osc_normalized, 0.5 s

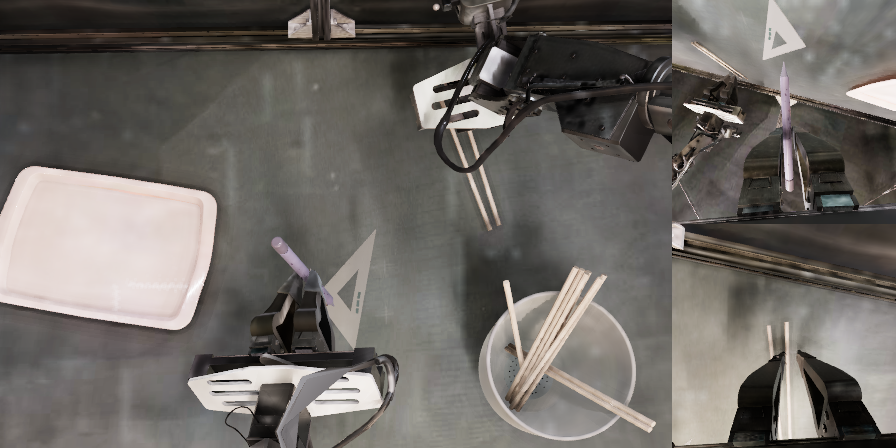R 329 -158 22, 34 6 -94, 22 -98 2, 10. L 120 13 108, 86 -14 -50, -2 95 -30, 8. Camera -7 -13 703, 29 0 -96, -1 -100 0

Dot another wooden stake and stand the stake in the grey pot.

[0.003, 0.002, 0.000, 0.002, 0.001, -0.004, 0.70, 0.000, 0.000, 0.000, 0.000, 0.000, 0.000, 1.00]
